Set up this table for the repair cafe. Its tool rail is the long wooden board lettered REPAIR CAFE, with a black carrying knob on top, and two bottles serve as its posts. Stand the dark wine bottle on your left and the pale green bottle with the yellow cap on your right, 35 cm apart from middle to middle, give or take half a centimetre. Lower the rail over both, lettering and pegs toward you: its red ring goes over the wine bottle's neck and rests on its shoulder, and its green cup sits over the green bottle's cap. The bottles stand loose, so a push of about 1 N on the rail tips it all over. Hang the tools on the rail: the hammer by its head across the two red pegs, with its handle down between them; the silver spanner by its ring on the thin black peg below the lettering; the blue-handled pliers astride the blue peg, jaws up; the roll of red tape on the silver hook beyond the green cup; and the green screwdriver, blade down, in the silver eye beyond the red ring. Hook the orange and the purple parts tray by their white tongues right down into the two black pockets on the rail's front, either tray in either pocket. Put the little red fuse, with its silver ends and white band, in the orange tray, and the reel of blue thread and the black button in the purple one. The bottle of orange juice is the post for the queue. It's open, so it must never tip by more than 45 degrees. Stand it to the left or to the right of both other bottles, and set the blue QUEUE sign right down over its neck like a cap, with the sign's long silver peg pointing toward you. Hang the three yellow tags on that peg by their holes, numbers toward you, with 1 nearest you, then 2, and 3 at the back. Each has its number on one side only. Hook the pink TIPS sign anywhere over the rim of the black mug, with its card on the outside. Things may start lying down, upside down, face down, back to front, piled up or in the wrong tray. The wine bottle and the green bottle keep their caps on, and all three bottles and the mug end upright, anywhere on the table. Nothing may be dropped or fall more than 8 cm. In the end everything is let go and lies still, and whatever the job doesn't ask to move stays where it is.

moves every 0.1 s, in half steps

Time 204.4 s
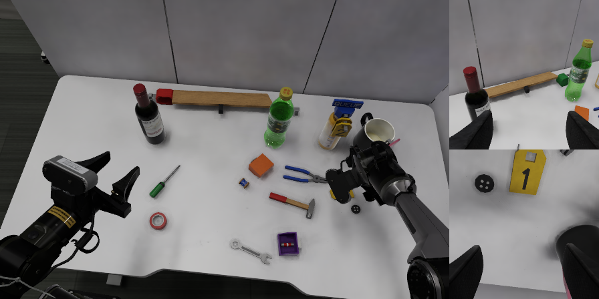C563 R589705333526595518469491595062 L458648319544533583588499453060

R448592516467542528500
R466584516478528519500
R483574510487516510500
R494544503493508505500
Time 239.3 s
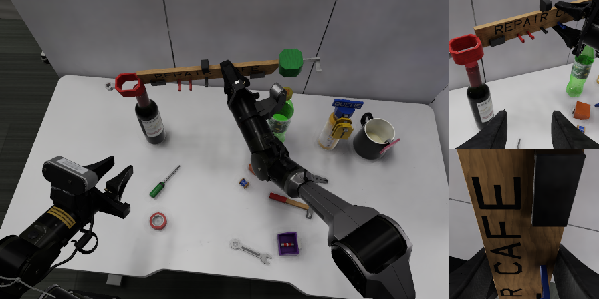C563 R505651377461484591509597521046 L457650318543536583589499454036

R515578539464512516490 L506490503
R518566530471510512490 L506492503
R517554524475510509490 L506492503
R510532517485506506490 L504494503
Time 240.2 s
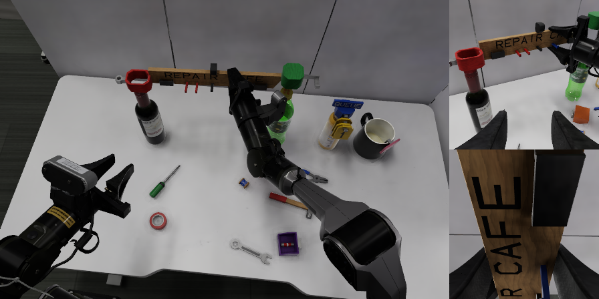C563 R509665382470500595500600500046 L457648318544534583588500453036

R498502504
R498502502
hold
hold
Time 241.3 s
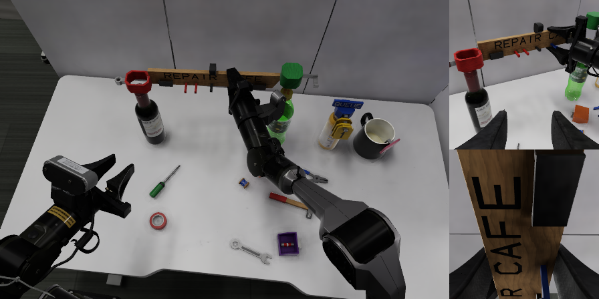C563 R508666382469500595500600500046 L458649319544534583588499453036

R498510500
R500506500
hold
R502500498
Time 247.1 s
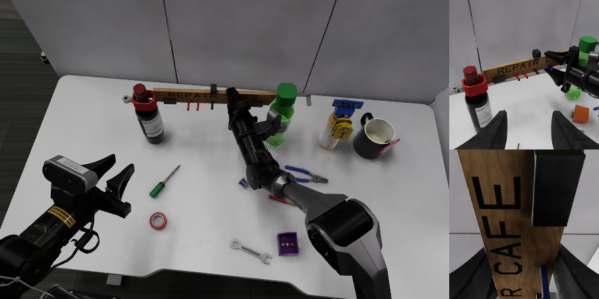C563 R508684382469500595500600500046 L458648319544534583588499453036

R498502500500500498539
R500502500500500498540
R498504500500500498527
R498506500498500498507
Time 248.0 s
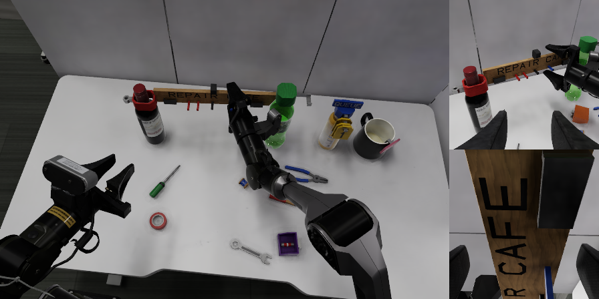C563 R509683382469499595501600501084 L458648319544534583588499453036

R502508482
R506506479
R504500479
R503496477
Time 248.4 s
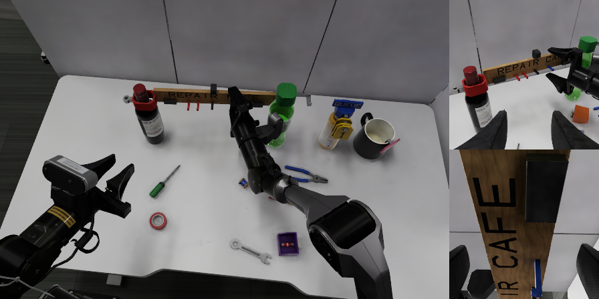C563 R510685380469501595502600500084 L458648319544534583588499453036

R503496477
R505496477
R503498477
R503498477
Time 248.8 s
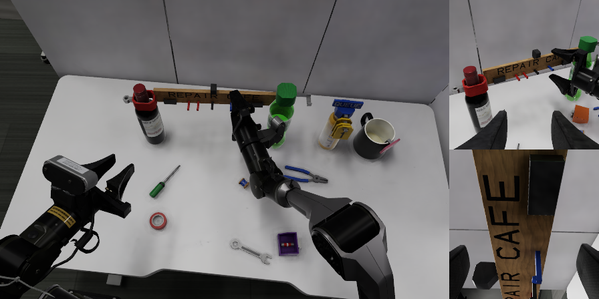C563 R510685377469501595502600500084 L458648319544534583588499453036

R508498467
R511500458
R512498462
R508498465
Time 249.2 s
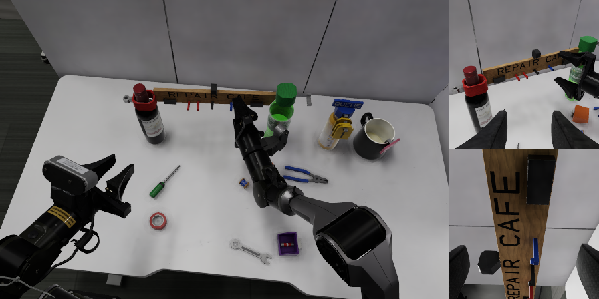C563 R512685372469501595502600500084 L458648319544534583588499453036

R508498469
R507498471
R505498475
R505498477
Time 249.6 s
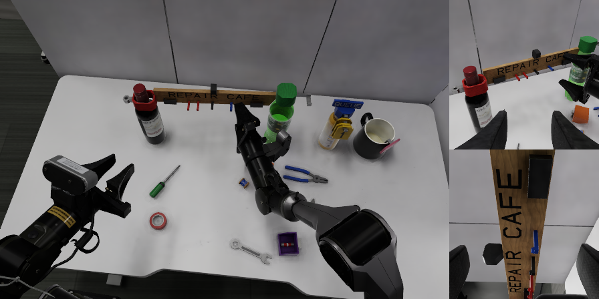C563 R513684368469500595502600500084 L458648319544534583588499453036

R505498477
R505500477
R506500481
R503500488
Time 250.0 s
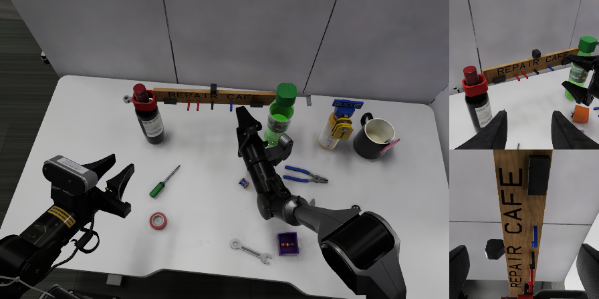C563 R514684366469500595502600500084 L458648319544534583588499453036

R501498492
R501498494
R501498494
R501500494
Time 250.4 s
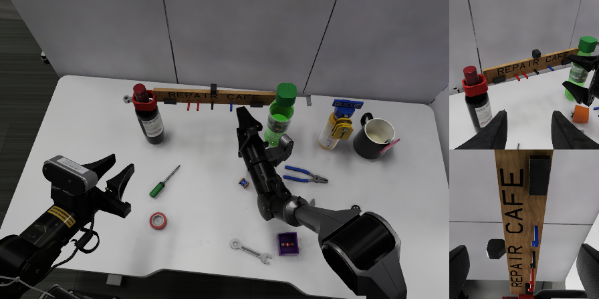C563 R514684365469500595502600500084 L458648319544534583588499453036

R499500494
hold
hold
hold
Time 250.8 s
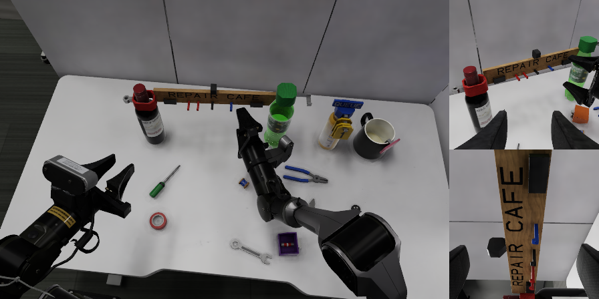C563 R514684365469500595501600500084 L458648319544534583588499453036

hold
R491508473492492483460
R479516446488484465460
R462536432481474444467
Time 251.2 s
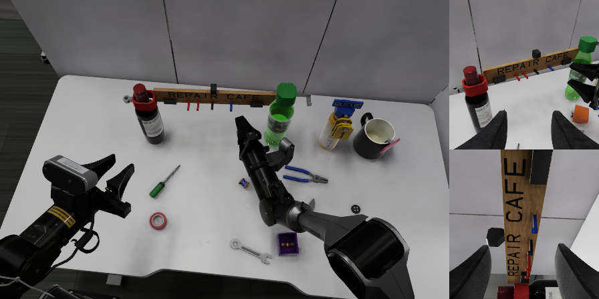C563 R513684360466506594510599497045 L458648319544534583588499453036

R447554432478466432486
R444566434477460426500
R448570434479456424500
R457572431483454424500
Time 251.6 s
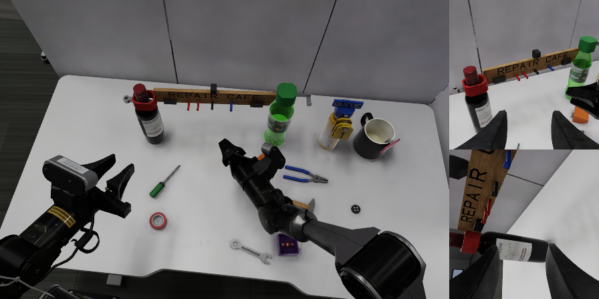C563 R505692349454532583547588492036 L458648319544534583588499453036

R463570428485450425500
R473564427487448427500
R479560424487446429500
R487554423490444431500
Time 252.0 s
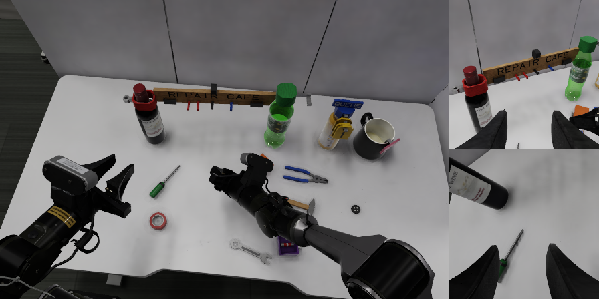C563 R501703336450557565577563504036 L458648319544534583588499453036

R493548422490442433500
R505544423490440435500
R513540424490440437500
R521536423491438439500
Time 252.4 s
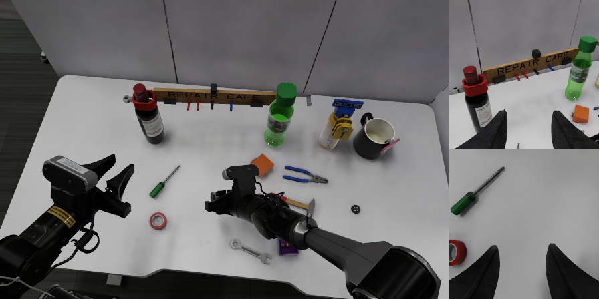C563 R502709323455578544589535529036 L458648319544534583588499453036

R527532422489438441500
R537528423489434441500
R545526424487434441500
R553522425485432443500
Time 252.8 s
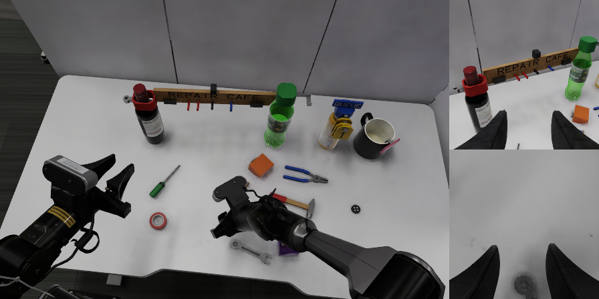C563 R507714311469592524581512558036 L458648319544534583588499453036

R558518427483432444500
R564516430481432446500
R570516431480432448500
R562528446483444456500
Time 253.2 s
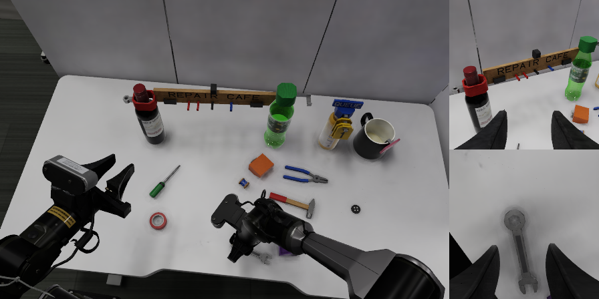C563 R517716299489599506555501583036 L458648319544534583588499453036

R550538460484456466500
R533530476489474477500
R524522485492486485500
R517514490495494491500
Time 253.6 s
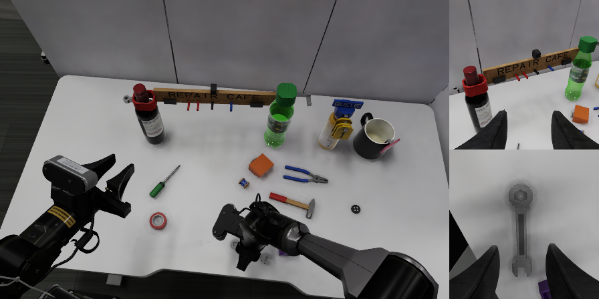C563 R520719296497600502543499590036 L458648319544534583588499453036

R515510492495496491500
R515510492495496491500
R513510492495496493500
R509508493495498495500
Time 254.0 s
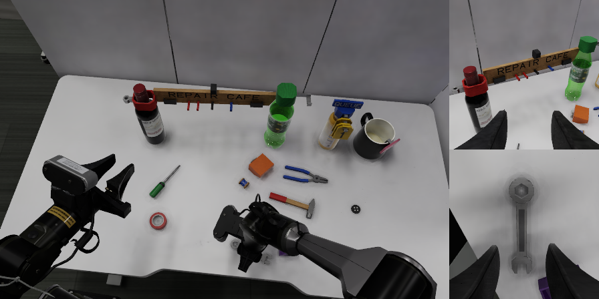C563 R521720296499600501542500591036 L458648319544534583588499453036

R505504495
R504502498
hold
hold
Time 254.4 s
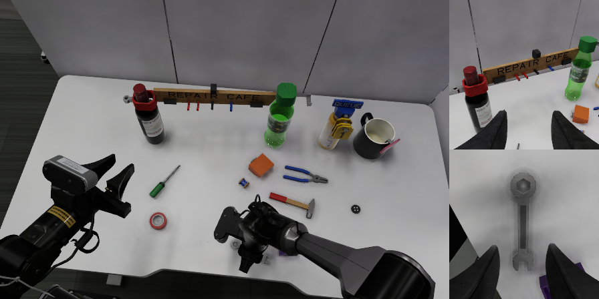C563 R521720295500600500542500591036 L458648319544534583588499453036

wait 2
R500522502
R498546502
R498556502
R495554505
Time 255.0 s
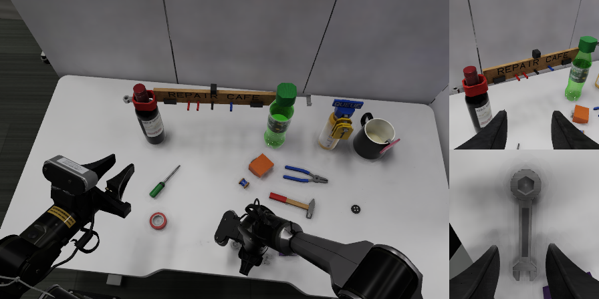C563 R522727294502600498541501591036 L458648319544534583588499453036

R495540507
R495530507
R495524507
R495522507
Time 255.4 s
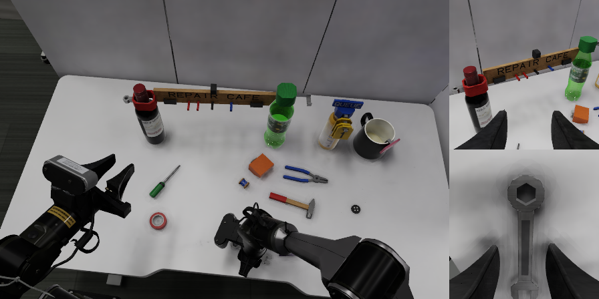C563 R522732294502600498541501591036 L458648319544534583588499453036

R497516504
R497508504
R497506504
R497506504
R497506504
R497506504
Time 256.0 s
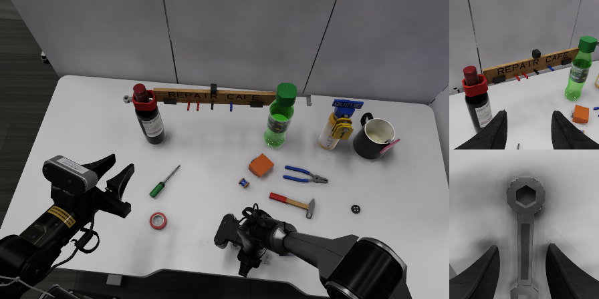C563 R522733294502600498541501591036 L458648319544534583588499453036

R497506504504502502465
R497506504504502502465
R500506504502502502480
R502504504502502502491
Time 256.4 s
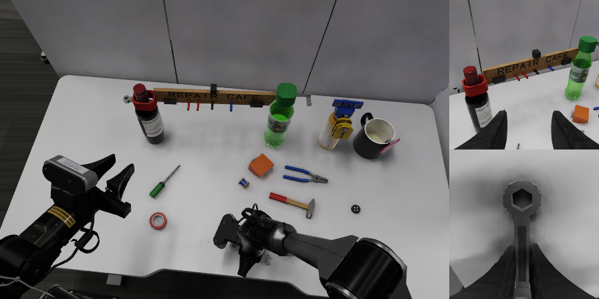C563 R521733294501600499541500591010 L458648319544534583588499453036

R502504502502502502491
R502504502502502502491
R500484502
R500462500
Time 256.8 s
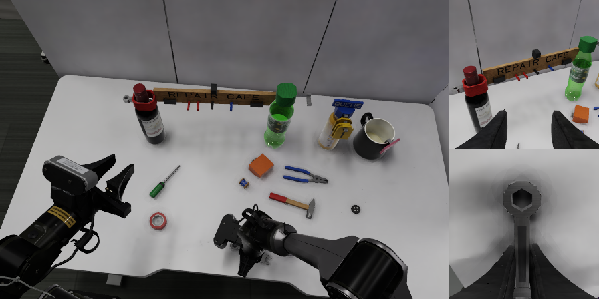C563 R521732295501600499541500591010 L458648319544534583588499453036

R502440500
R502422500500500500491
R500440500
R496462500
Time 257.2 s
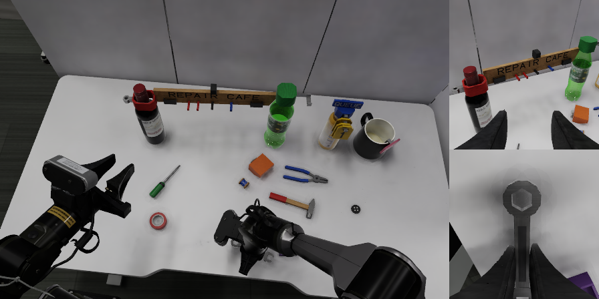C563 R522724295501600500541500591010 L458648319544534583588499453036

R496478500
R496482502
R496482502
R494482503
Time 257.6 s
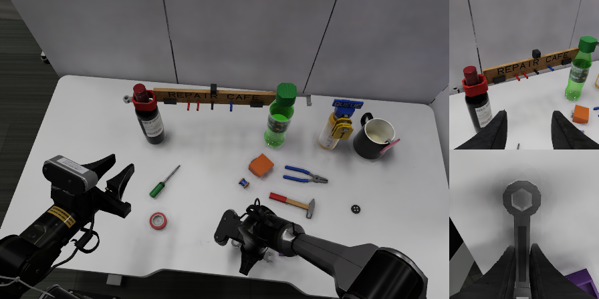C563 R522723294501600500541500591010 L458648319544534583588499453036

R494486503
R498492502
hold
hold
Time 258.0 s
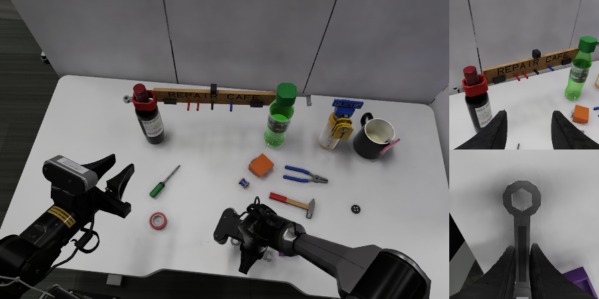C563 R521722295501600500541500591010 L458648319544534583588499453036

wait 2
R470482502506496517491
R440464503512492533491
R402462520525494553491
R377470533534496566491
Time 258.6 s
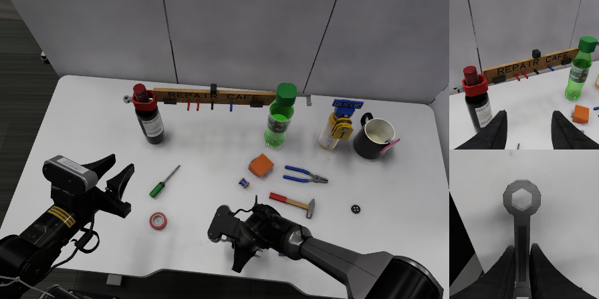C563 R512717297482598507539500592010 L458648319544534583588499453036

R374470556542506567491
R378464575548514567491
R397454597552526562491
R414452609553534556491
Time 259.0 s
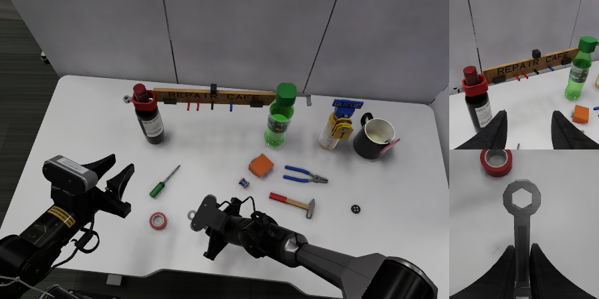C563 R494711307452582530545493589010 L458648319544534583588499453036

R442450620552542548491
R461446628554548544491
R482442635553556540491
R496440635553560538491
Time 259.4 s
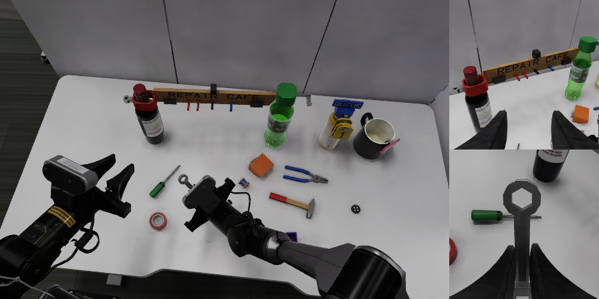C563 R485704327446556563568485572010 L458648319544534583588499453036

R514446629548564534491
R527452624546566531491
R540464616544568529491
R552474613542570529491
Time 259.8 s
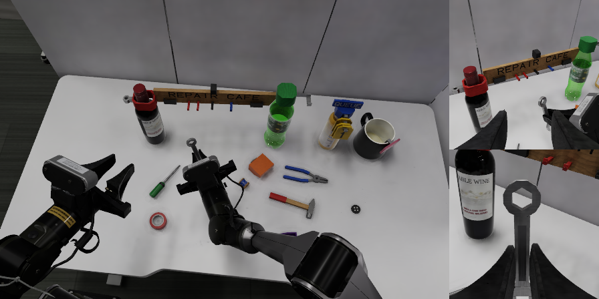C563 R488697350470525592593486534010 L458648319544534583588499453036

R555490608538568530491
R557502606532564528491
R547506591523546521491
R540508578514530514491
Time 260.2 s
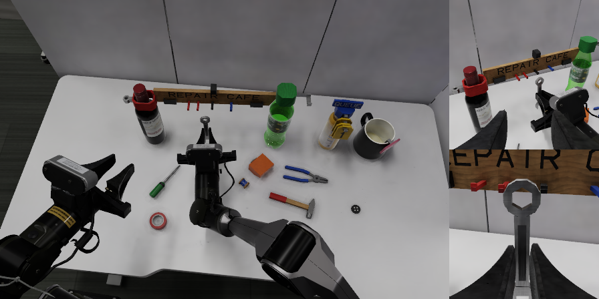C563 R493698367497508600600498503010 L458648319544534583588499453036

R528504547509516505491
R517500522506510501491
R511500507504506498491
R510500503504504498491
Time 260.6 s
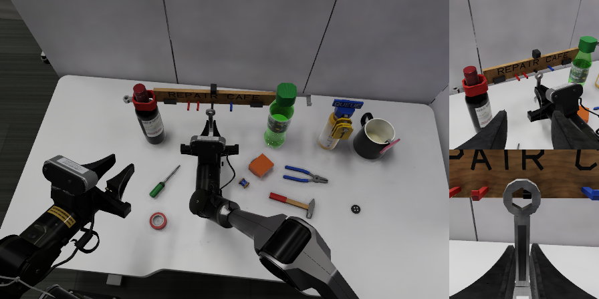C563 R496698371501507600600500499010 L458648319544534583588499453036

R510500501504504498491
R508500499
R506500499
hold
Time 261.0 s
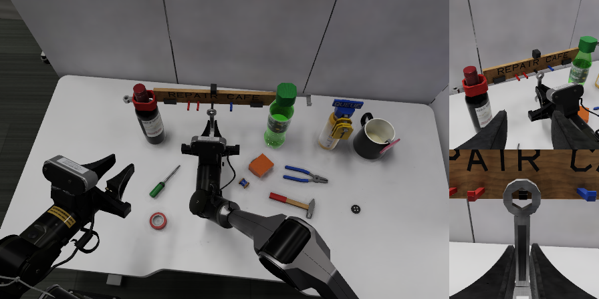C563 R496698371503505600600500497010 L458648319544534583588499453036

hold
hold
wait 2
R498500502
R498502504
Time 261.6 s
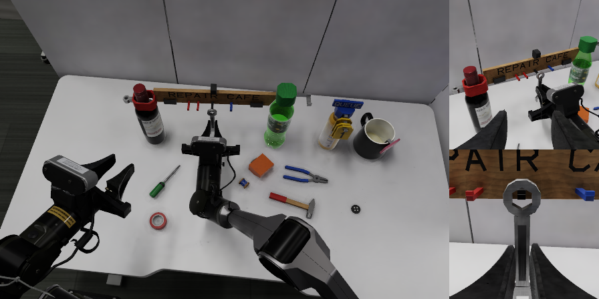C563 R497698371503505600600499497010 L458648319544534583588499453036

R498500504
R496498502
R497496504
R497496508
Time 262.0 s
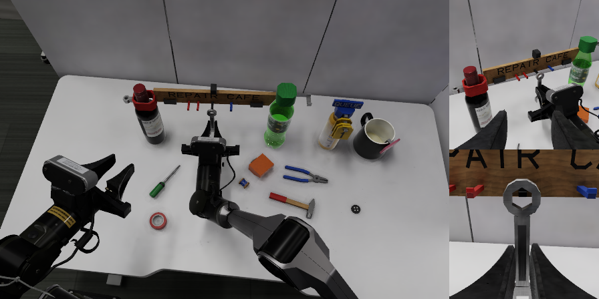C563 R496699371503505600600499497010 L458648319544534583588499453036

R497496508
R499498506
R499500508
R499500508
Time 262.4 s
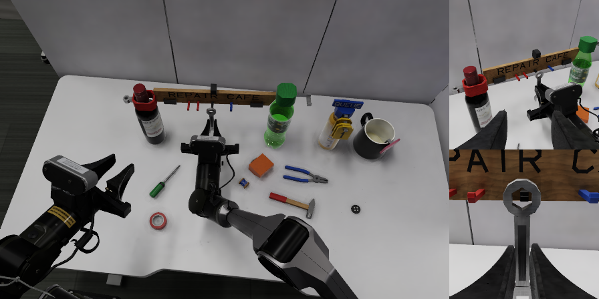C563 R496698372503504600600499497010 L458648319544534583588499453036

R499500510
R499502510
R499502510
R499504510
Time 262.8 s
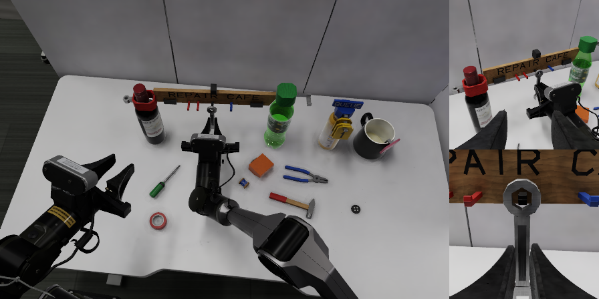C563 R497698373504504600600499496010 L458648319544534583588499453036

R497504512
R498502514
R497502510
R497502506
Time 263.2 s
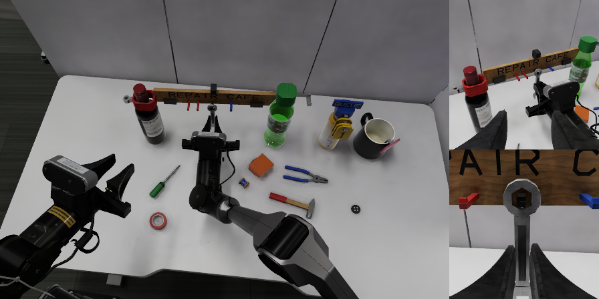C563 R497698375504504600600499496010 L458648319544534583588499453036

R497502504
R497502504
R496502502
R496502502
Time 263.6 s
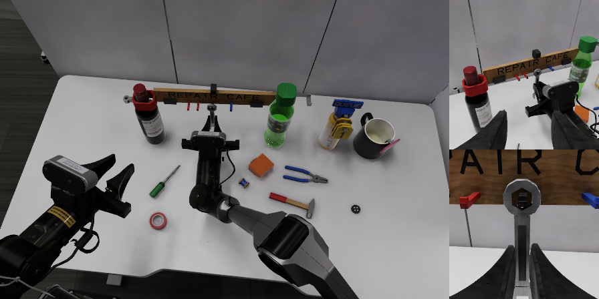C563 R496698375503505600600499497010 L458648319544534583588499453036

hold
hold
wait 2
R502502502
R502502502
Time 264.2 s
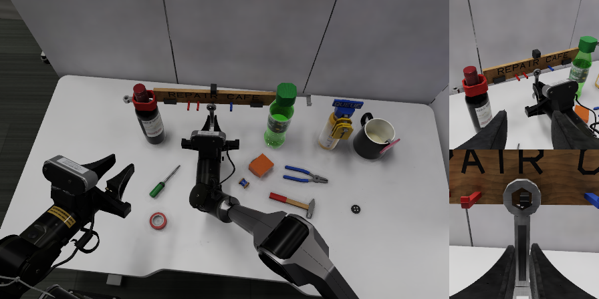C563 R496698375503505600600499497010 L458648319544534583588499453036

hold
hold
R501502506
R500500514
R501500512
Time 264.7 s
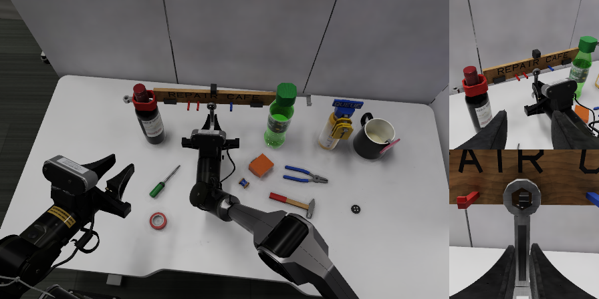C563 R496698376503505600600500497010 L458648319544534583588499453036

R501500508
R500502502
R500506500
R500506500
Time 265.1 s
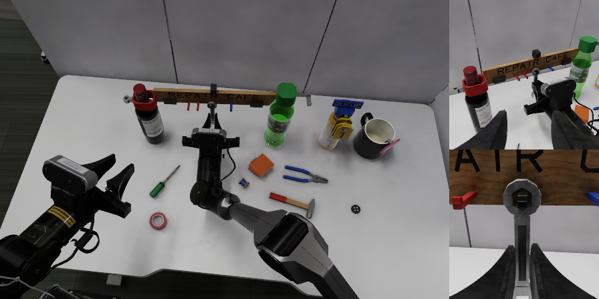C563 R497699377503505600600499497010 L458648319544534583588499453036

hold
R500502500500500500516
R500500500500500502516
R502498500500500502511
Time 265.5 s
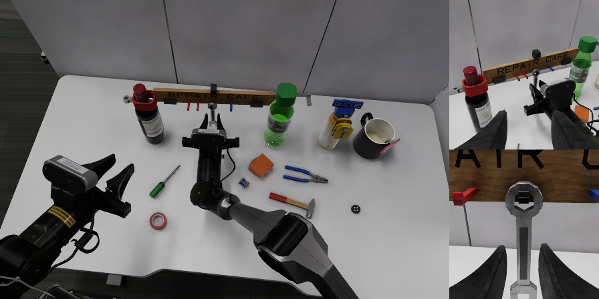C563 R496699377502505600600499498024 L458648319544534583588499453036

hold
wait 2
R498500480
R496500466
R497498462
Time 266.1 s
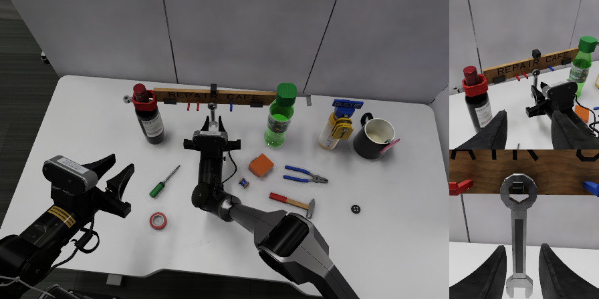C563 R497701375503506600600499498025 L458648319544534583588499453036

R495492460
R496488464
R498488468
R501490472
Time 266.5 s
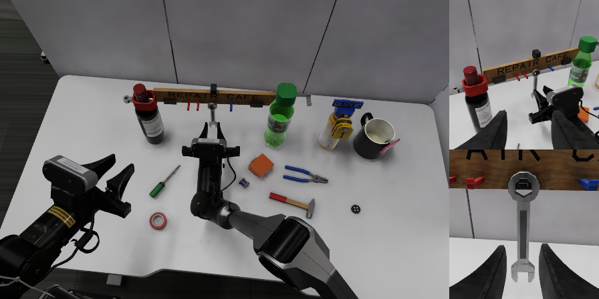C563 R497700371502506600600499498025 L458648319544534583588499453036

R501492474
R501492476
R501492476
R500492480
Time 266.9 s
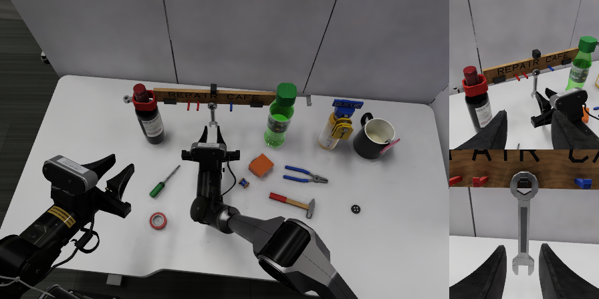C563 R496700368502506600600498498025 L458648319544534583588499453036

R500492484
R501494490
R503494492
R503494492
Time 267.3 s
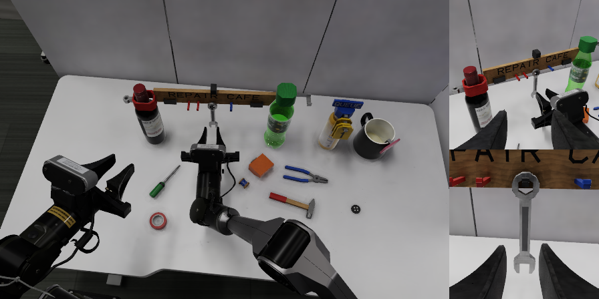C563 R496699367502505600600499498025 L458648319544534583588499453036

R503494492
R501494494
R502496496
hold
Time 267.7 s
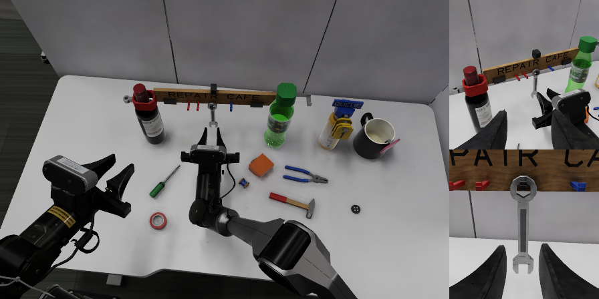C563 R496699366503505600600499497025 L458648319544534583588499453036

hold
hold
hold
R500486466498498502538
